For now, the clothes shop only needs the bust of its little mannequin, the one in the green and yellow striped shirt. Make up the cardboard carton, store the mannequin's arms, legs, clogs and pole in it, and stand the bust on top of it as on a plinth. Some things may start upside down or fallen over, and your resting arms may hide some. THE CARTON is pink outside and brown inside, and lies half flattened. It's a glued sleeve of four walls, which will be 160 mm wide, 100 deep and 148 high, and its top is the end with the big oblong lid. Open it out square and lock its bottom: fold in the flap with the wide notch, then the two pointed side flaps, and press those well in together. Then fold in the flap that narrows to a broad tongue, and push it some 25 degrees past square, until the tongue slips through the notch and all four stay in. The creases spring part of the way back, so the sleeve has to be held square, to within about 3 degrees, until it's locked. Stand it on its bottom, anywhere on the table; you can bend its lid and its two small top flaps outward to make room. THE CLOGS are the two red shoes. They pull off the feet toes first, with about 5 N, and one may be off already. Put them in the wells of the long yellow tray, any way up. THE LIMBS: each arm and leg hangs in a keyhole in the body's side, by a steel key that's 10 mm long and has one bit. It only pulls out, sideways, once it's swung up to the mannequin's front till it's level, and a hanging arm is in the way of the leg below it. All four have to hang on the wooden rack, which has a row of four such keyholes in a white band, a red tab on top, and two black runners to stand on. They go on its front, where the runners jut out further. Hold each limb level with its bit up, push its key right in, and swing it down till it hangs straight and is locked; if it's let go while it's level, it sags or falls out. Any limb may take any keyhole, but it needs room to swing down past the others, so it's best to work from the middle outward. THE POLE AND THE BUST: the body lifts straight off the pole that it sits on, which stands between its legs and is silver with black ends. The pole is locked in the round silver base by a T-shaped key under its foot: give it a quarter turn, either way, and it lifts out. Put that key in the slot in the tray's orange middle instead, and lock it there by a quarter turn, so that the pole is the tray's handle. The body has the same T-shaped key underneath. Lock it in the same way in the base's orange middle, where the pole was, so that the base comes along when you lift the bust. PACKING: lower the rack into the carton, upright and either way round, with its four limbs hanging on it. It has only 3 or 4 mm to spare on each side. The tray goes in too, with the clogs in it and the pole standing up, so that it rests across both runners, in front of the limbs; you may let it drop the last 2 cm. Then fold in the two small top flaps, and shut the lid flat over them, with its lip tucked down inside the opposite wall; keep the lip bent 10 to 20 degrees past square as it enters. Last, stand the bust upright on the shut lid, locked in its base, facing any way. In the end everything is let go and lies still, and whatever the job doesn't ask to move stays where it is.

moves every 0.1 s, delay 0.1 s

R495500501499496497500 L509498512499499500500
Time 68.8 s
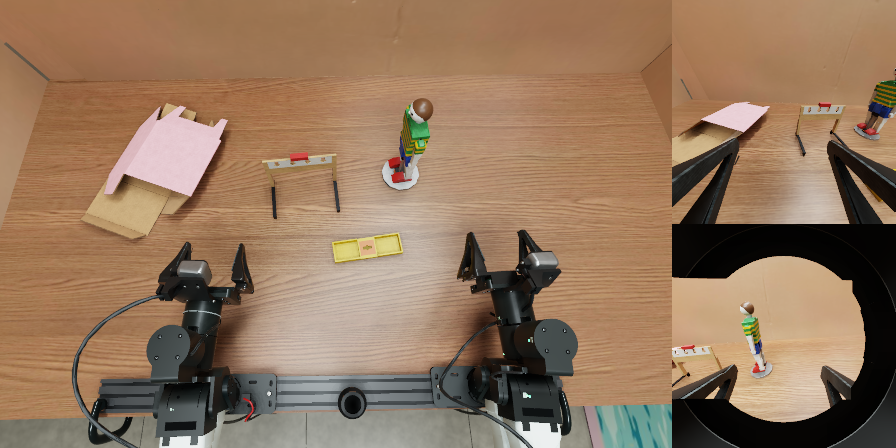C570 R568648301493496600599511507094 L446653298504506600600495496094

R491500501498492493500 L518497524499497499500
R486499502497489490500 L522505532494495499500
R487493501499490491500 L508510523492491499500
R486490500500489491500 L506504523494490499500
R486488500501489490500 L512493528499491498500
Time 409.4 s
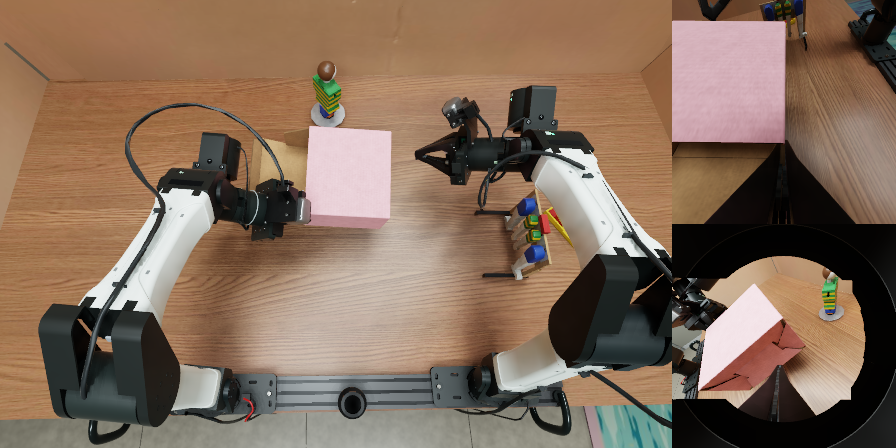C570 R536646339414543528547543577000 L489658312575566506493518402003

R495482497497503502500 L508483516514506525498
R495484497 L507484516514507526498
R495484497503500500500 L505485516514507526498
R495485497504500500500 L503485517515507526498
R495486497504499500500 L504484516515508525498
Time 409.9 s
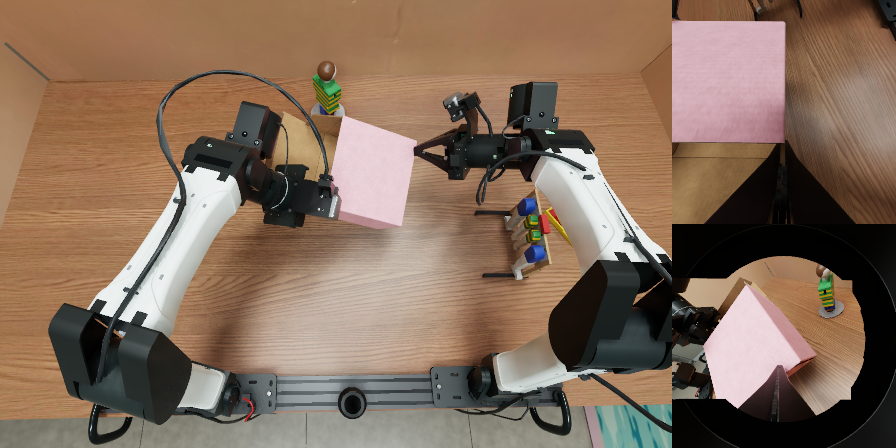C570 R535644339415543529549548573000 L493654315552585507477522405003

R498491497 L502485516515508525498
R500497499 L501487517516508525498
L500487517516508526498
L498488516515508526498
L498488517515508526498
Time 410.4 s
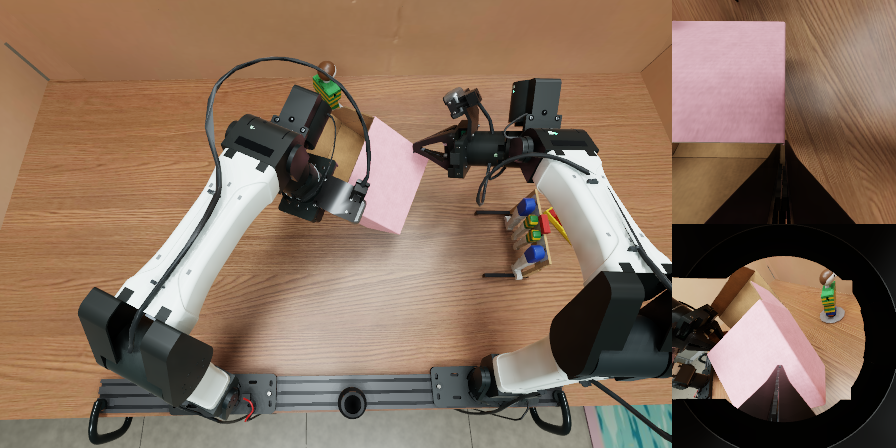C570 R534642339415543530549546574000 L497652317526596512460522411002

L497489518516508526498
L497489518516509526498
L496489517516509526498
L495489517515509526498
L495490517515508526498
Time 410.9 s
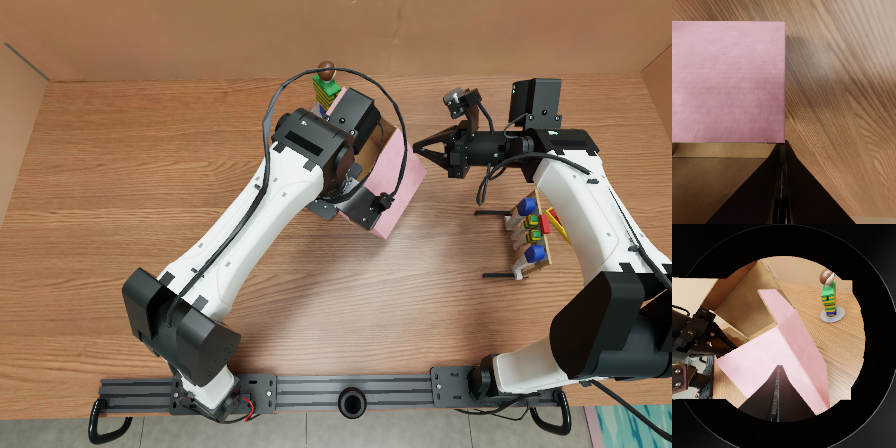C570 R534642339415543530549546574000 L498653319499598521444517419002

L496490517516509526498
L496491517516509526498
L496490517516509526498
L494496516514508525498
L493500514512507523498
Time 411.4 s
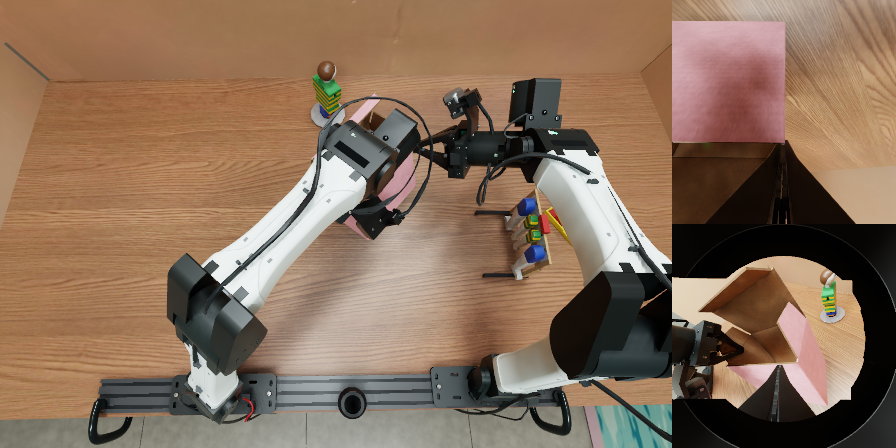C570 R534642339415543530549546574000 L499656322475591532432507427002

L492498511510506519498
L493499509508505515498
L495500509508504512498
L496499508507504508498
L496499506506503506498
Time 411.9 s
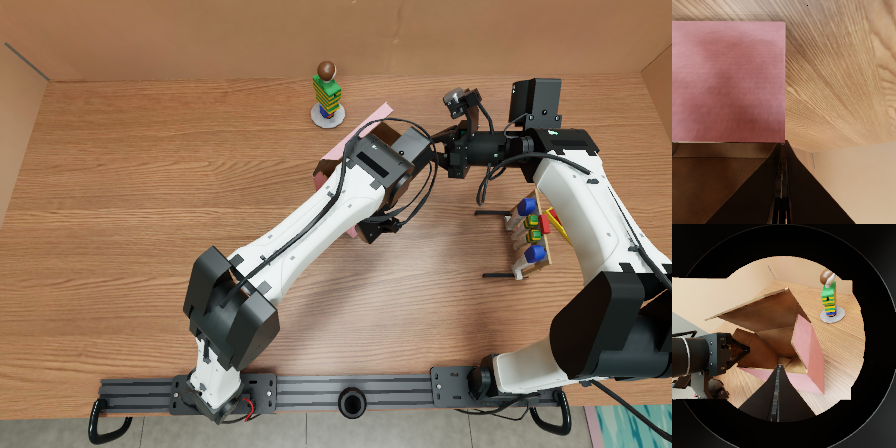C570 R534641339415543530549546574000 L498660324464585538429502429002

L495497505505502506498
L493498503504501505498
L491500503503500505498
L490502502502499504498
L491502501501499504498
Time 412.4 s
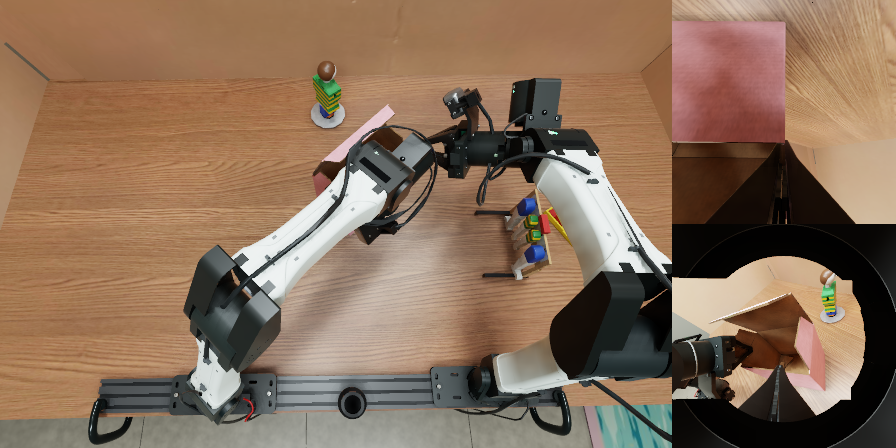C570 R534641339415543530549546574000 L497661325462583541428502430002

L491501501501499503498
L492501501501499503498
L492501500501499503498
L492501501500499503498
L493501501500499503498
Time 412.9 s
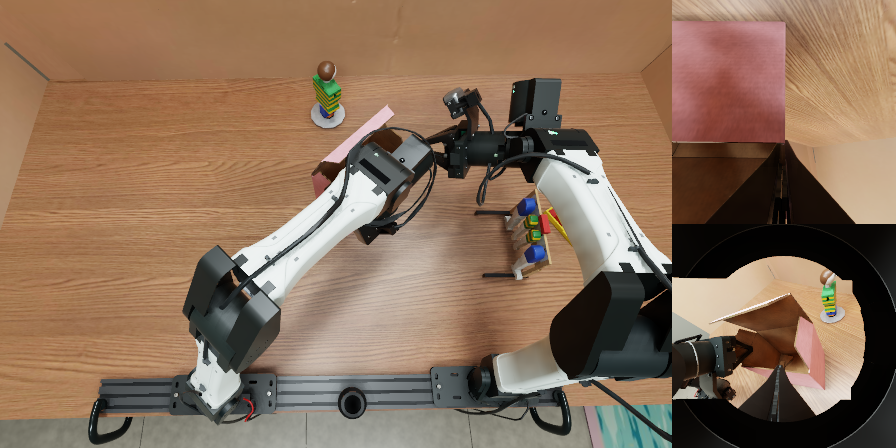C570 R534641339415543530549546574000 L497661325461582542429502430002

L494501501
L495501501
L496501501
L496500501
L497500501
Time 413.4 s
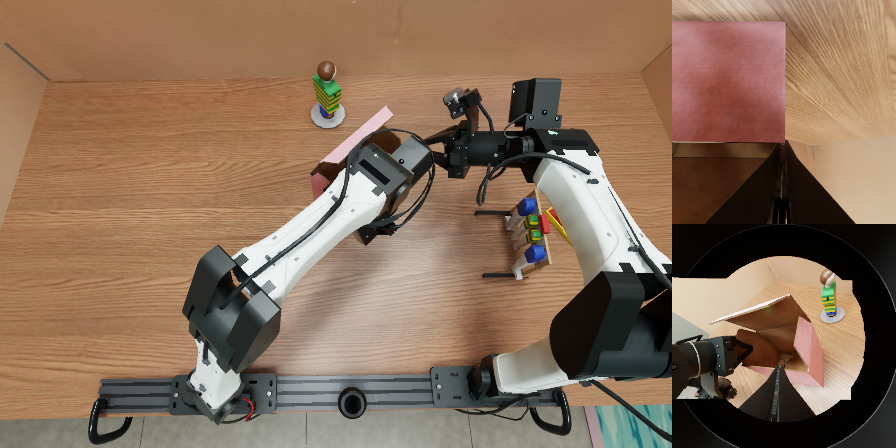C570 R534641339415543530549546574000 L496661325460582542429501430002

L497500501
R491513501497500500500 L497500501
R483526502495500500500 L497500501
R477539501491500500500 L497500501
R482543497486501499500 L497500501
R481543502487503498500 L497500501
R477536507491503498500 L497500501
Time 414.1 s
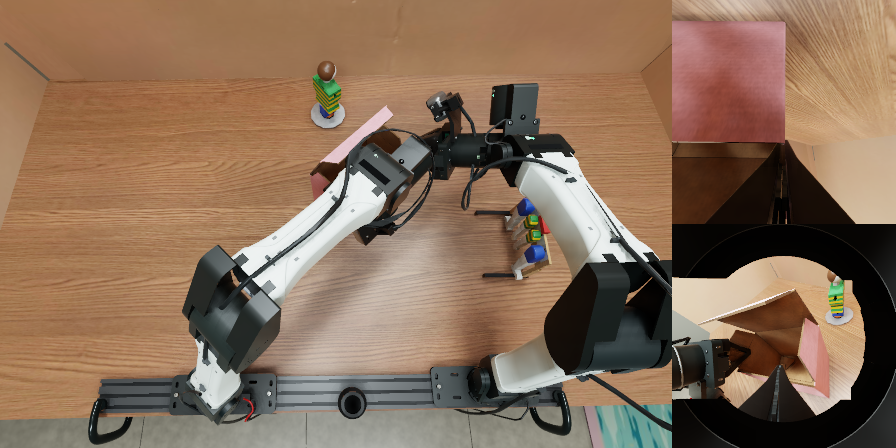C570 R528646341414542528547546576000 L496661325460582542429501430002

R479527514493503498500 L497500501
R486520520494503498500 L497500501
R501514525496503499500 L497500501
R510507526498502501500 L497500501
R515510524497501500500 L497500501
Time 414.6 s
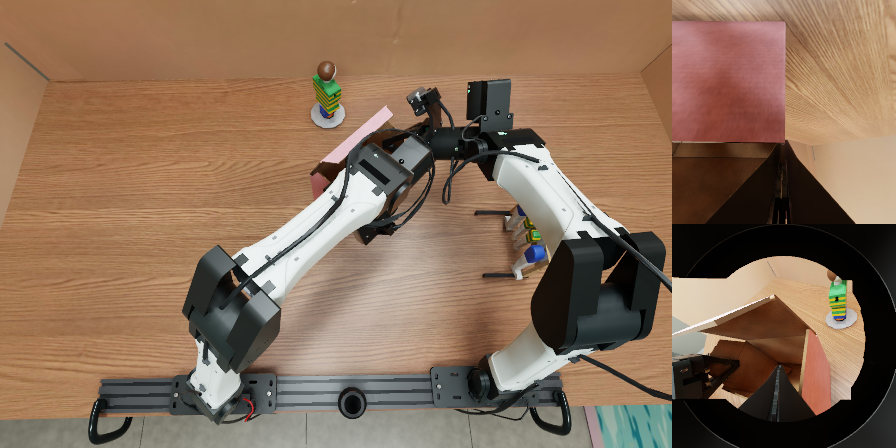C570 R522649348413542527546547575000 L496661325460582542429501430002

R517513524497501500500 L497500501
R513512518 L497500501
R508511511 L498500501
R493504499500502498500 L498500501
R481499492499503497500 L498500501
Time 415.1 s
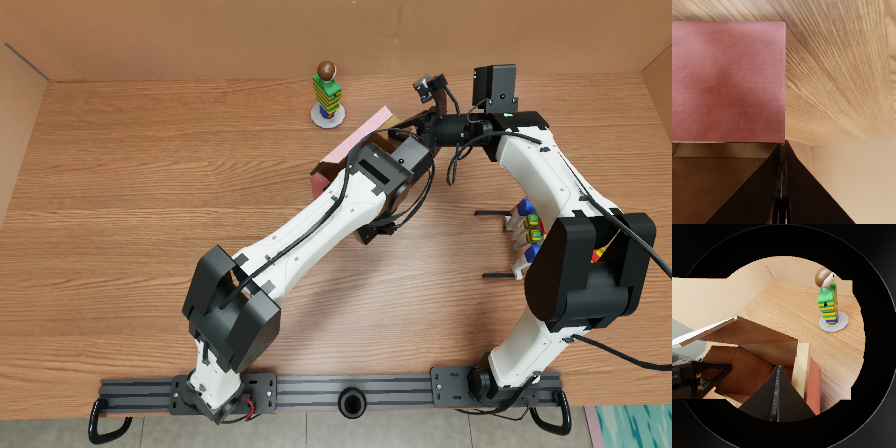C570 R525649353413541527545548575000 L496661325460582542429501430002

R481499490498504496500 L498500501
R476498496497503497500 L498500501
R476497507498503498500 L498500501
R477500516498504498500
R477502523498503498500
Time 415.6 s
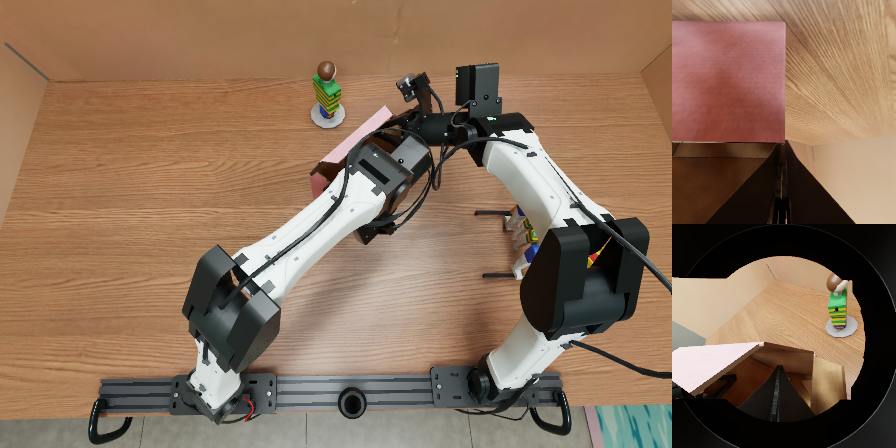C570 R515645352413542527546546576000 L496661325460582542429501430002

R479512524495504498500
R480518523494504497500
R480518521494503497500
R480516521495503497500
R485515516495503498500
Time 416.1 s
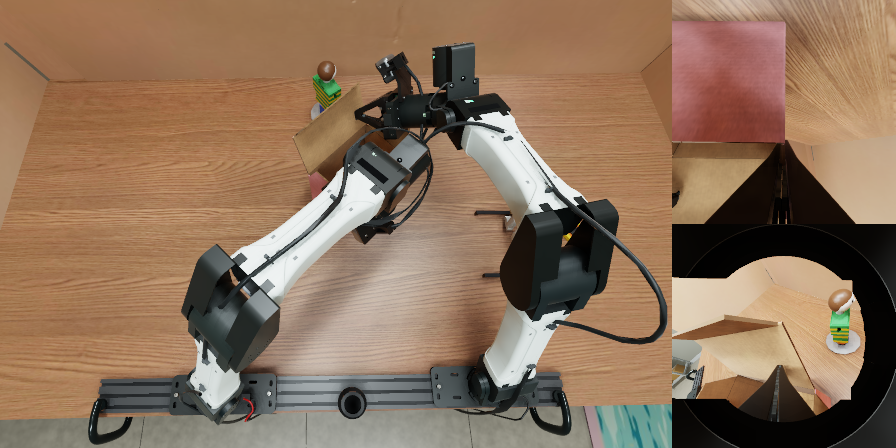C570 R507645361414543527547547575000 L495661325460582542430501429002

R485502516499503499500
R483490519503503499500
R486493515502503499500
R491504509499503499500
R496515505496503498500
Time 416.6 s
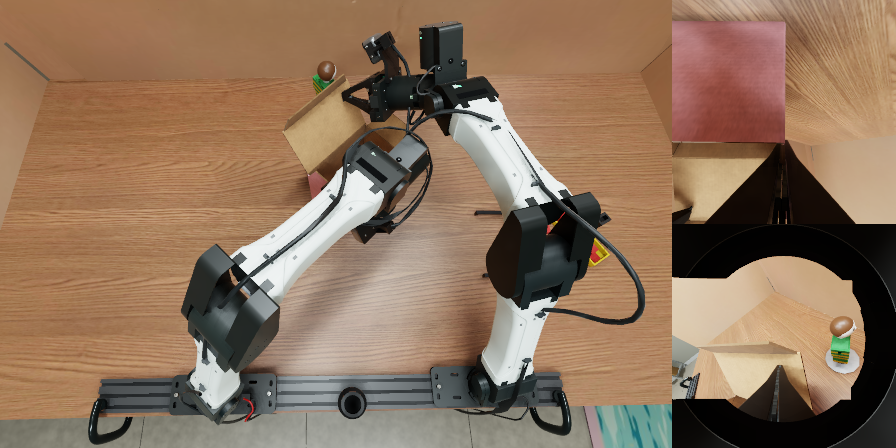C570 R503638365413540530546544577000 L495661325460582541430501429002

R498517505496503498500
R498517505496503498500
R498517505496502498500
R498515504497502498500
R498510503
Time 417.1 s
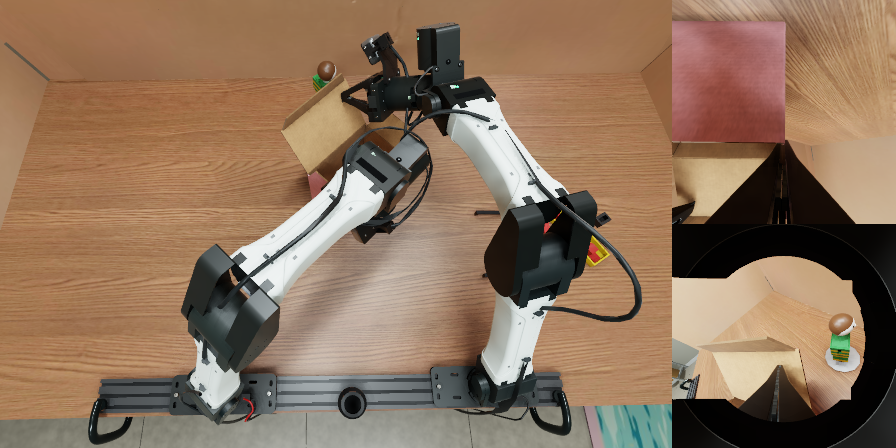C570 R502641366414542530548545575000 L495661325460582541430501429002

R499505501
R500502501
R500502500
hold
R511497490501499501500
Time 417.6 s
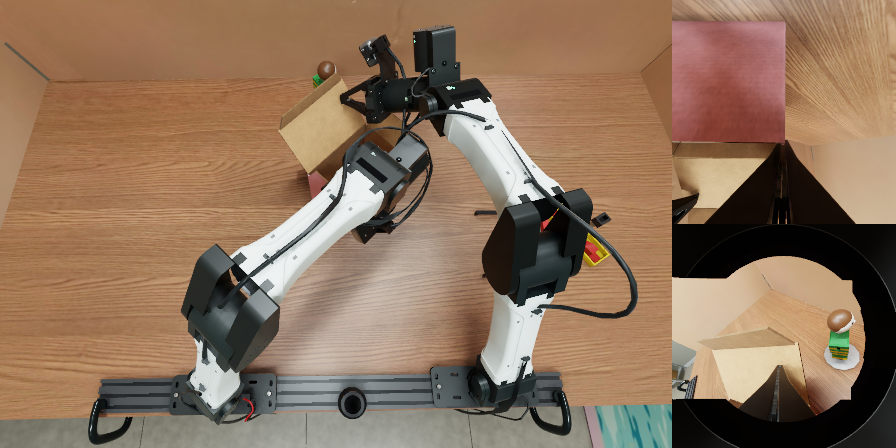C570 R502642367415543530549545574000 L495661325460582541430501429002

R521492481
R529487472501498501500
R535474469504497502500 L501500500500501500530
R538469466506497503500 L501500500501500500530
R542470474506500502540 L501500500501500500518
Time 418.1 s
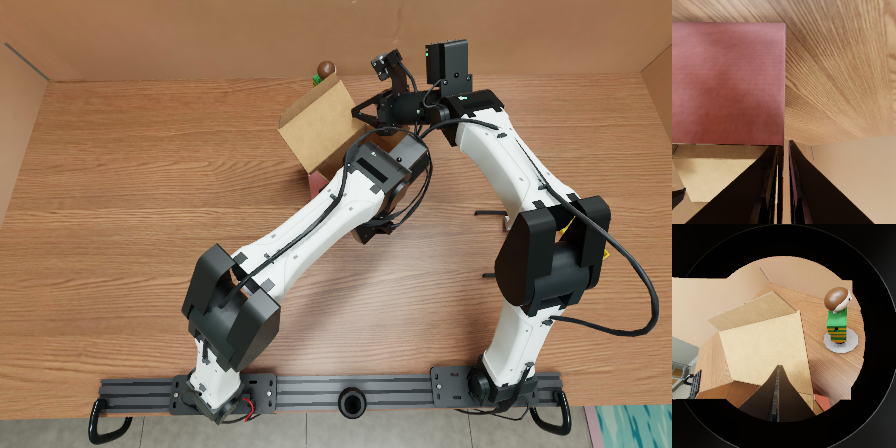C570 R511645359416545529550548572000 L495662325459582541429500429031

R545473481505504500540 L501497500
R538477488505505500540 L500497501
R539481491503511499519 L500497501
R541483492501516498509 L500497501
R545485491500521497500 L504491500502501499500
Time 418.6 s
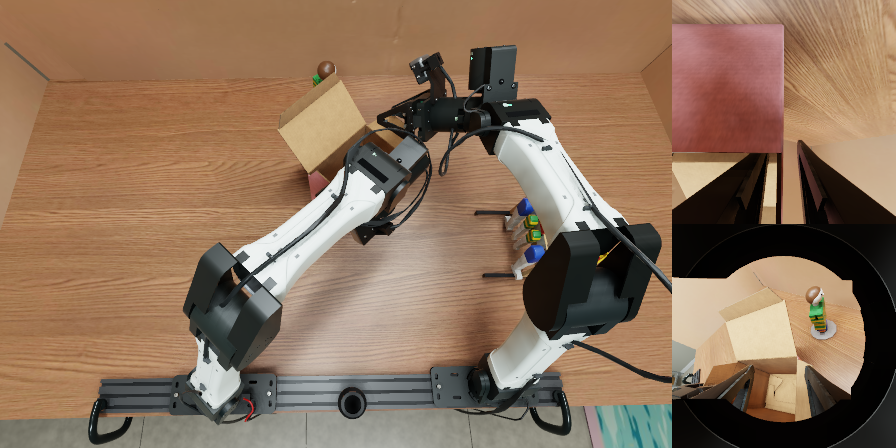C570 R525642356420547539559546566058 L495662325459582540429499429031

R546487490499524497500 L508485500502501498500
R544490487497526496500 L510485499
R542494487496526496500 L514486499502502498500
R541496486496527496500 L515485496
R541496486497527496500 L515482494
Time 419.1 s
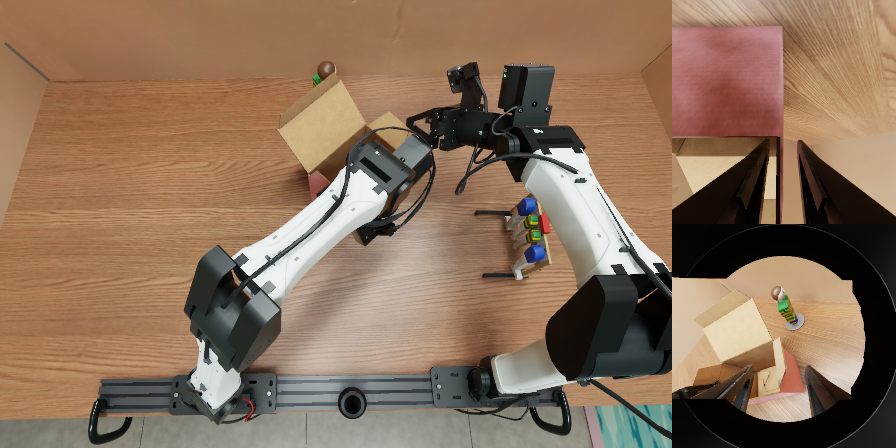C570 R540642353438554558579544543058 L496659323459582540428498431031

R541497484497528496500 L516479493503499498500
R541496484497528496500 L517477493503499497500
R537499481496528496500 L515472490505499495500
R533502479495527496500 L512467487506499494500
R530502479495525496500 L503477477504498493500
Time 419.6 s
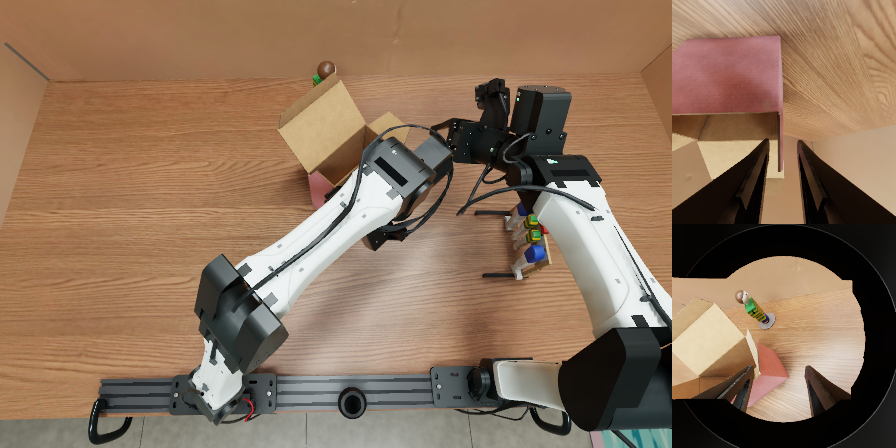C570 R552644347463561570591541512058 L500651318459582540427497432031

R530501480496524496500 L496485470503497492500
R525499483497520497500 L490492466501497492500
R525500481497521496500 L491493476500493487508
R526500479497523496500 L493493486499490482508
R528501476497525495500 L497493493499487478500
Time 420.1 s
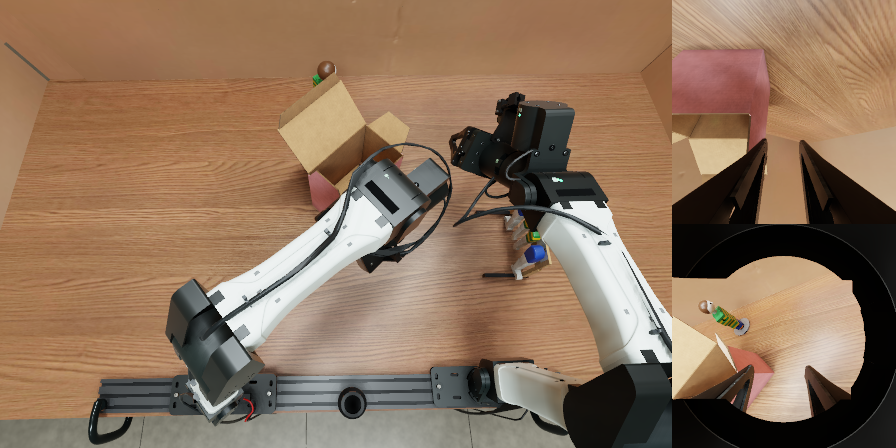C570 R561647342485568572592536485058 L497650308463585538430501429039

R529500476497527495500 L498492496498486476500
R530500475497528495500 L500492497497485475500
R530500475498528495500 L501492496496486474500
R530493478500528495500 L502493496496486473500
R529485482502528495500 L502492495496486473500
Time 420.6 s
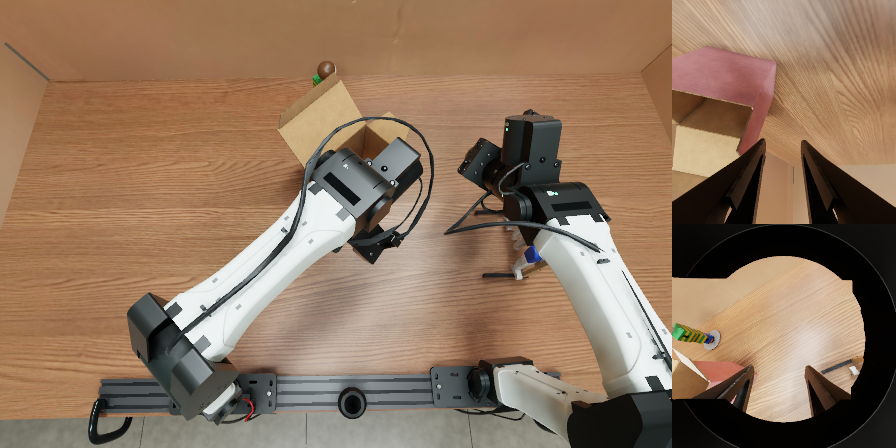C570 R569649335512573567585527455058 L495649309482593530446516418039

R528489482501529495500 L503492495496486474500
R527491484501529494500 L503491496496486474500
R527492484501529494500 L503491496495486473500
R526495483500529494500 L503491497495486473500
R525495482500529494500 L504490497495486473500
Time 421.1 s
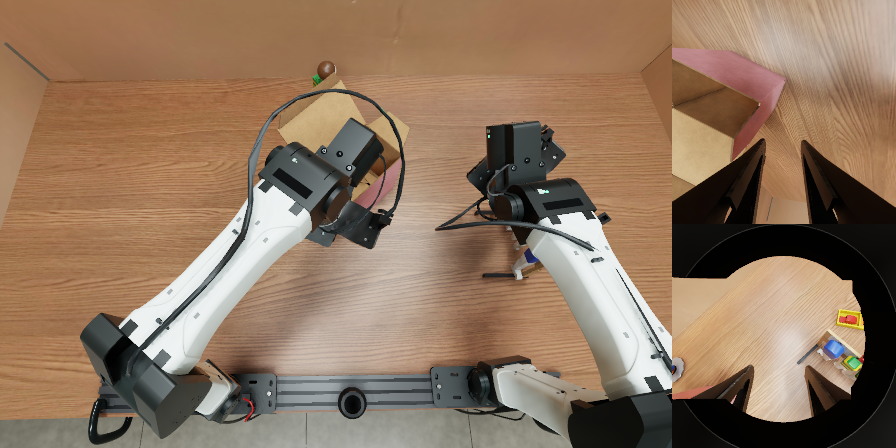C570 R577652327538576552567515428058 L494649309505597525467525409039

R524493482502529494500 L504490497495487473500
R523493482503528494500 L504489497496487473500
R522493482503528494500 L503489497496487473500
R520494482503528494500 L503488497495487473500
R519495483503528493500 L503488497495487473500
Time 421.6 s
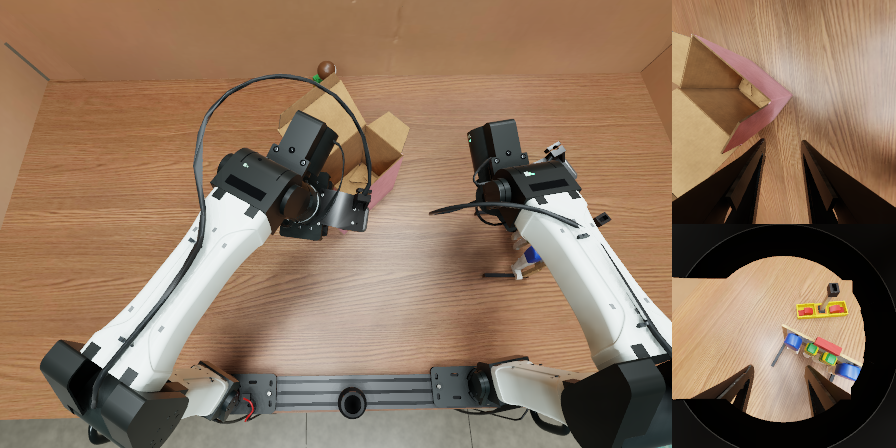C570 R585654318558576529541504409058 L493648310528593524492527404039

R519496483504529493500 L503488498495488473500
R520496483504529493500 L503488498495488473500
R518497483504528493500 L502487499495488473500
R517498484504527492500 L502487499495488472500
R512496490506519494500 L501486499495489472500
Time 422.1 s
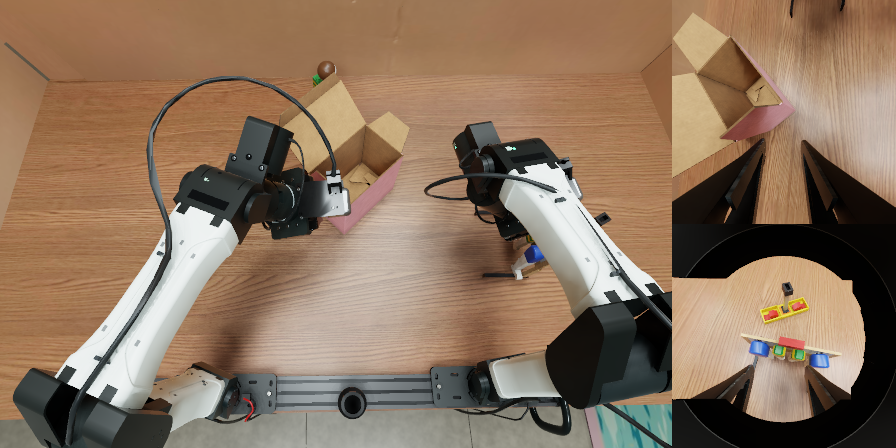C570 R589657310570571502509494401058 L492648313550582528516523404039

R510494496507512496500 L501486498494489473500
R509491499507507497500 L501486499494489473500
R508491498504504497500 L500486500494489473500
R508492498503503498500 L498486500494489473500
R508492498502503498500 L498486500494490473500
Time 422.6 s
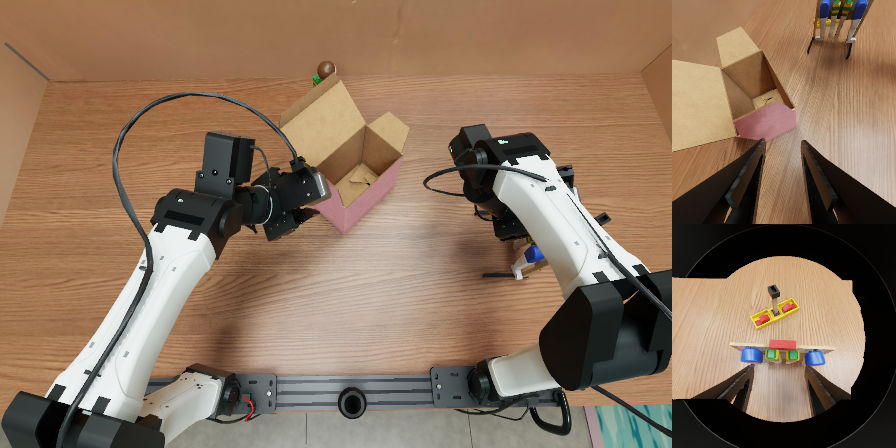C570 R590657309572570499500499400058 L489648316566566535537511408039

R506493498 L498486500493490473500
R503494499 L497486500493490473500
R502496499 L496486500492490473500
R501497499 L495487500492490473500
R501498499 L494488501491490473500
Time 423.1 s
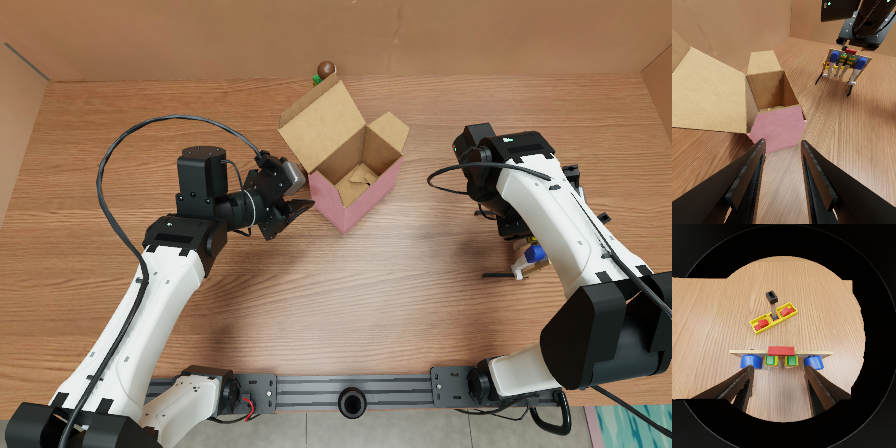C570 R592656309573569498498499400058 L487647320577545545553496415039

L493490502490491473500
R500498499 L492495504488491474500
L491500506486490474500
L488503510486489475500
L485506514485487475500
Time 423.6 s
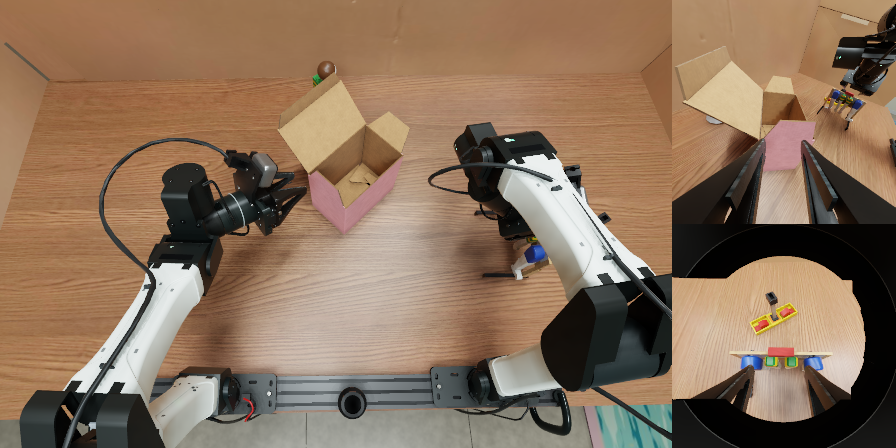C570 R592655309573569499498500400058 L483645324580522556560476424039

L484503517485487475500
L484501518485487475500
L487502514487490481500
L488500513489492485500
L489497514493494488500
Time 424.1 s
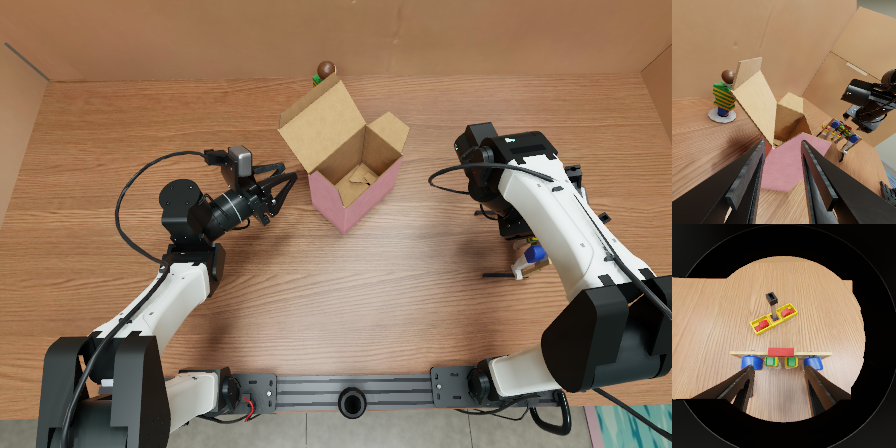C570 R592655309573569499498500400058 L478645330575508565561454435039

L489494515495494490500
L490494514496495492500
L490491513498496493500
L491488513500496494500
L491487514501496495500
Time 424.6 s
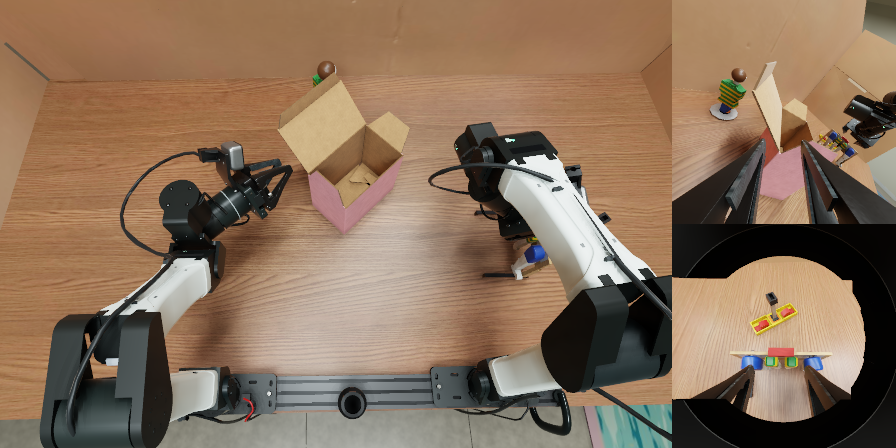C570 R592655309573569499498500400058 L476646333573506568559444442039

L491485515502496495500
L491484514503496495500
L493486511502497497500
L494487509502498498500
L495487508503498499500
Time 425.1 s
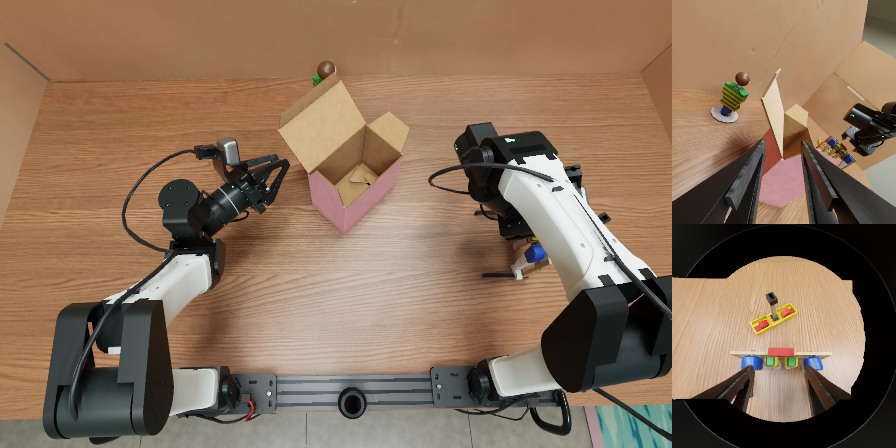C570 R592655309573569499498500400058 L475645335572503570558442443039

L495488508503498499500
L495488507503498499500
L495488507503498499500
L496490506
L497494504
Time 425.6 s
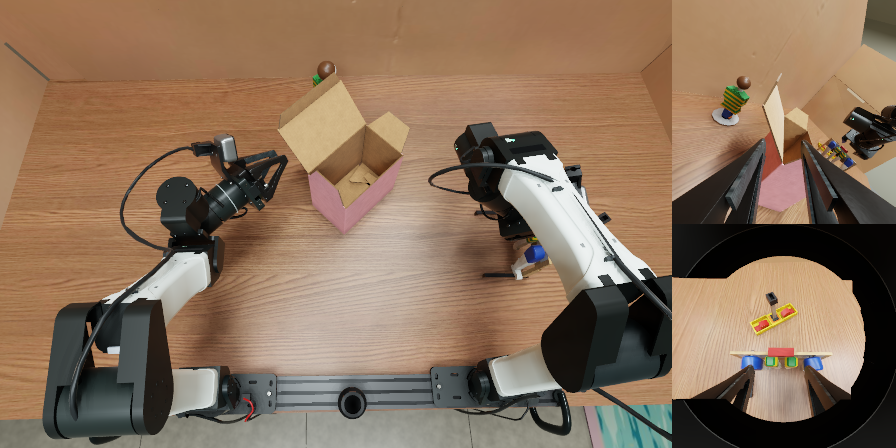C570 R592655309573569499498500400058 L474643337571501571558442443039

L499497502
hold
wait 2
R503507497498499500500
R506513495497498500500
R507513495496498500500
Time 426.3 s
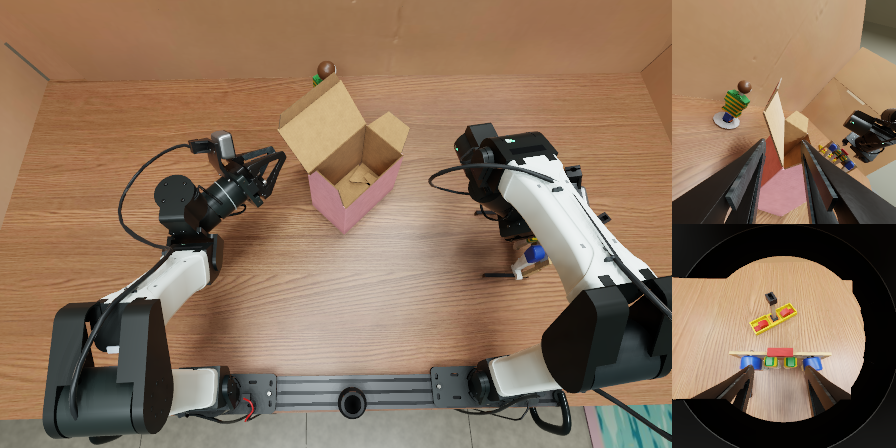C570 R592656308573569499498500400058 L474642338570501571558442443039

R508512496496498500500
R509511498
R507509498
R507508498
R506507499
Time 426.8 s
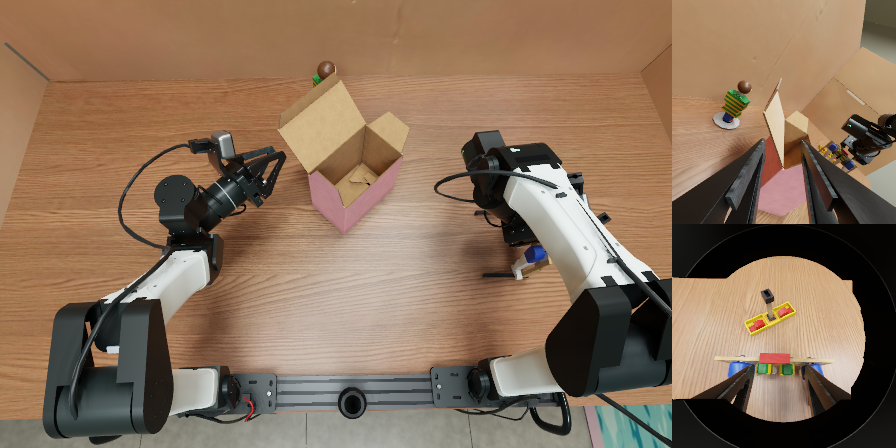C570 R595660308572569498499498400058 L474642338570501571558442443039

R507508499
R507505501500500499500
R508503503
R508501505502501499500
R506501504
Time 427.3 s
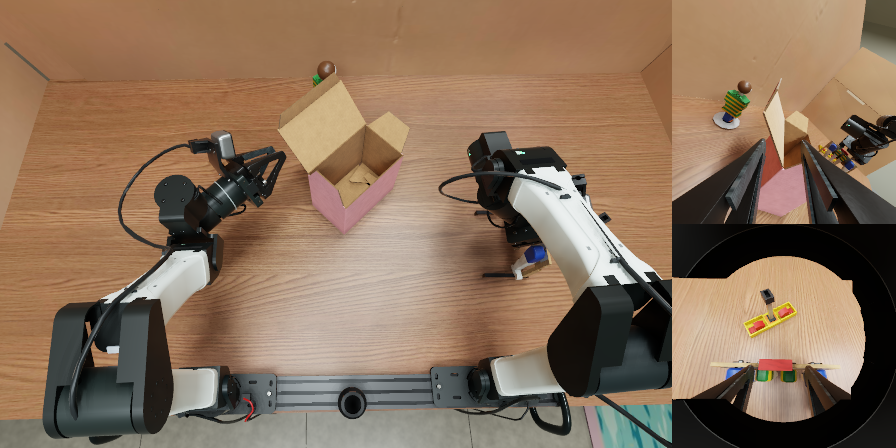C570 R597661308572569498498499400058 L474642338570501571558442443039

R504501503
R502501502
R502501502
R502501502
R502501502
R503501501
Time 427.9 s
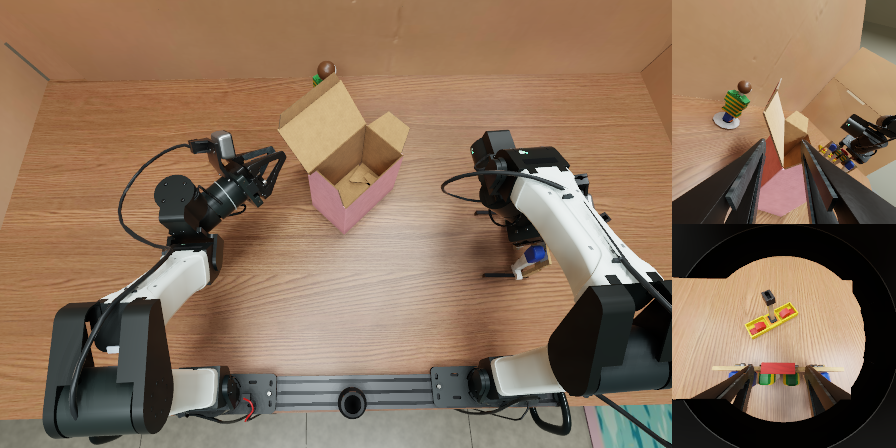C570 R598661309572570499498500400058 L474642338570501571558442443039

R502501500
hold
hold
hold
hold
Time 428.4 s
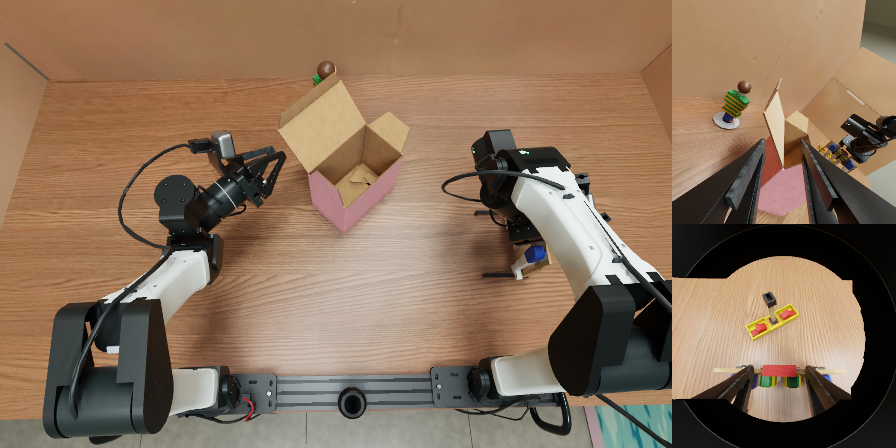C570 R598661309573569499498500400058 L474642338570501571558442443039

R500501500499500500469
R500501500499500500469
R500501500499500500486
R500501500499500500493
R500501500499500500492
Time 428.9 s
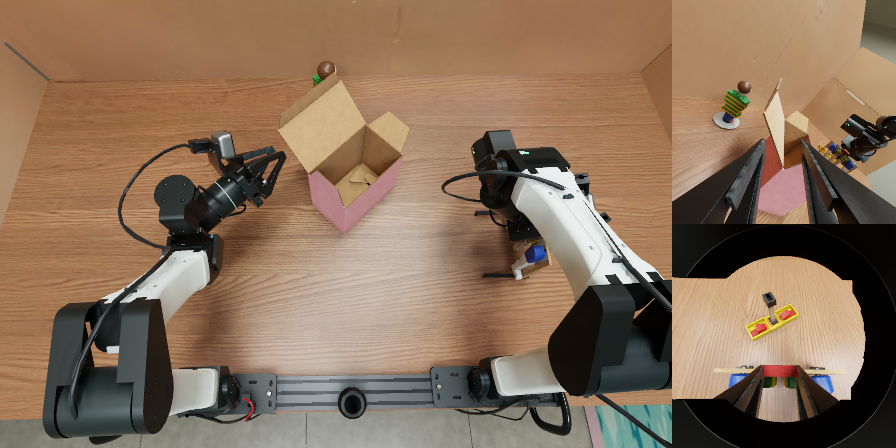C570 R598661309573569499498500400036 L474642338570501571558442443039

R500501501500500500492
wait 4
R500494503
R499487506502500500490
R499483506
R499479505503500500490
R496473506504498500490
R492468507504496500490
R482464509505489500490
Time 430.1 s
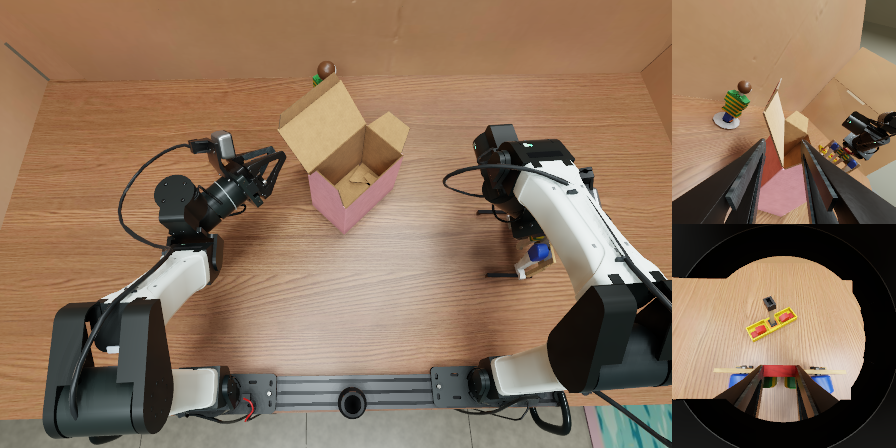C570 R598656309573569497498497400036 L474642338570501571558442443039

R472461510505483501490
R463457510506478501490
R461454510506476502490
R460456509506474503490
R459458508504474504490
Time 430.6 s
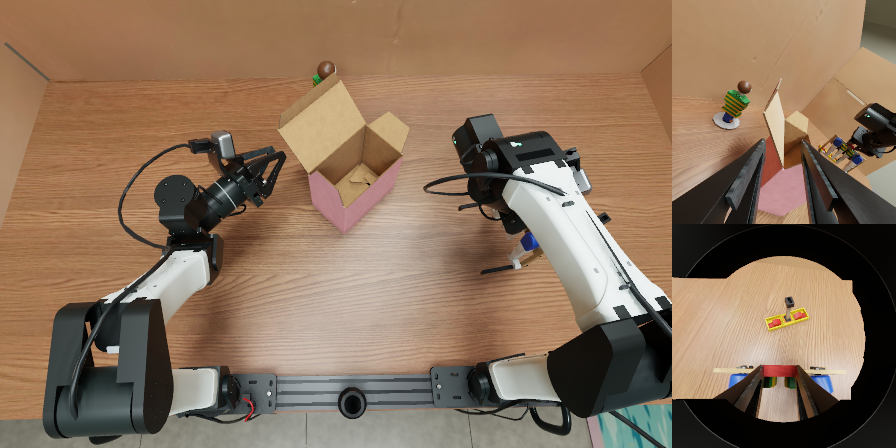C570 R585646313570569516525498403036 L474642338570501571558442443039

R459458509504473504490
R460457512505473504490
R461457511506473503490
R461456511506472502490
R461456511506472502490
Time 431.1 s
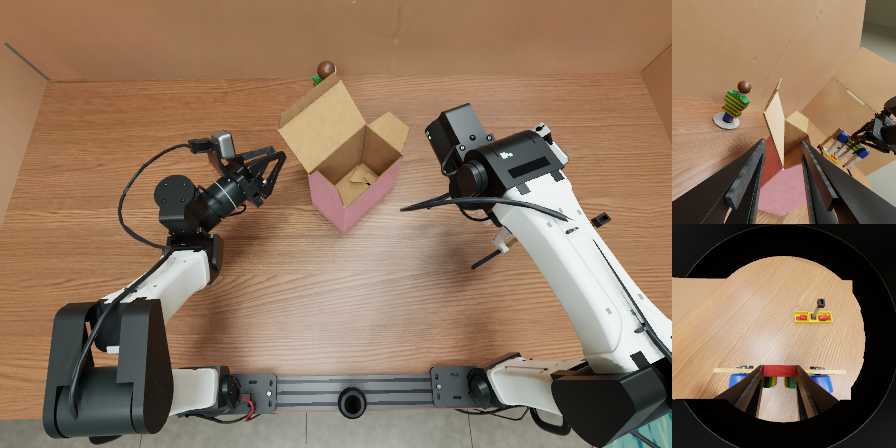C570 R570636318559571539556499417036 L474642338570501571558442443039

R462456510505472502490
R463458510505472502490
R462459510504471502490
R461463511503471501490
R459466512502470501490
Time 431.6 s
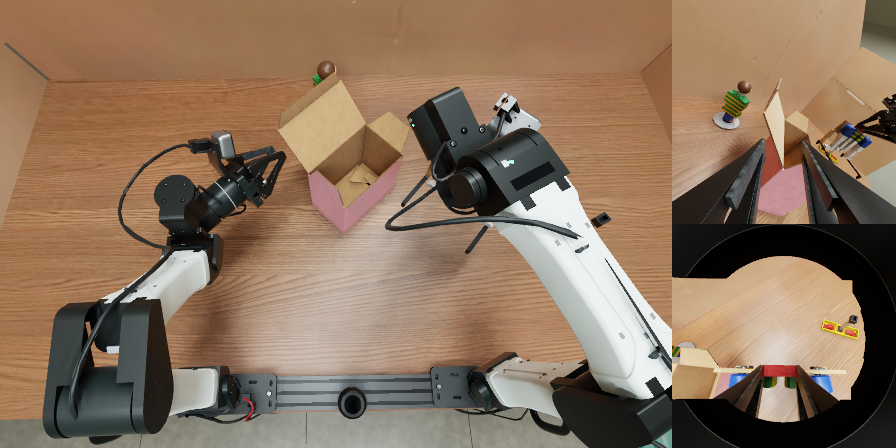C570 R556626324542571556580500441036 L474642338570501571558442443039

R459468512502470501490
R459470513502470501490
R458471513502470501490
R457472512502469501490
R458472512502469502490
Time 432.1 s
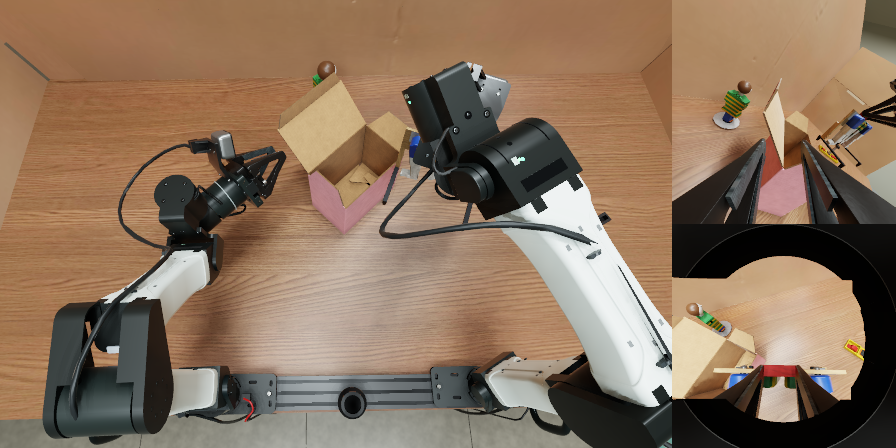C570 R543618330521571567596499471036 L474642338570501571558442443039

R460472512503469502490
R461473512503470503490
R462474512503470503490
R460476512503469503490
R461476512504469504490
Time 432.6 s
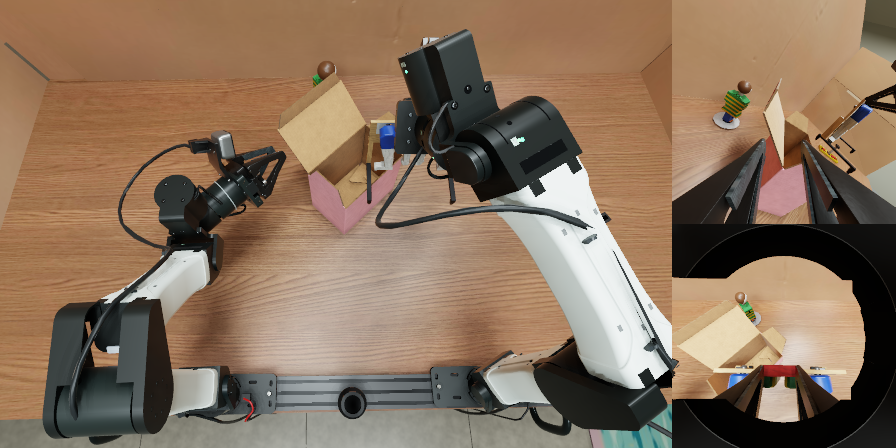C570 R529614336497572569600499505036 L474642338570501571558442443039

R462479510503469504490
R462480507502469504490
R461481507502468504490
R462483505502469504490
R471483501503476505490
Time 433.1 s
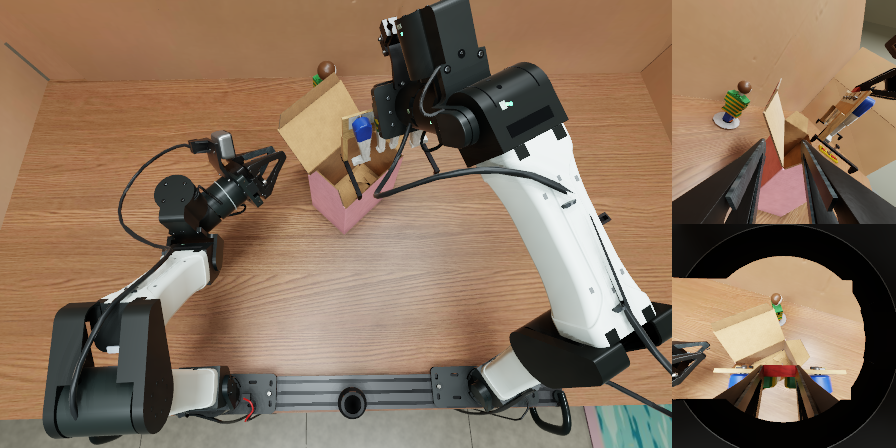C570 R517613342475574563593499538036 L474642338570501571558442443039

R473483499503478505490
R475481498503480506490
R476481500504481506490
R479483499503483506490
R481483498504485506490
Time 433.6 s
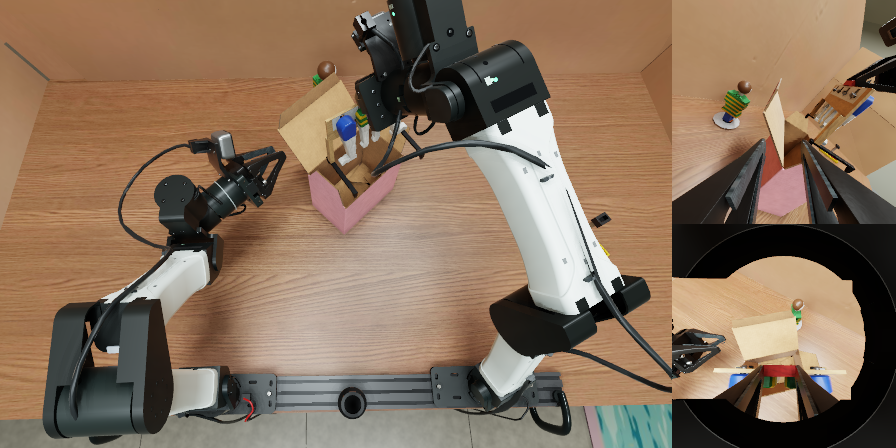C570 R511614345463574556583500556036 L474642338570501571558442443039

R483481498505486506490
R484480498505486505490
R484478499505486505490
R485480498505486505490
R487481497505489505490
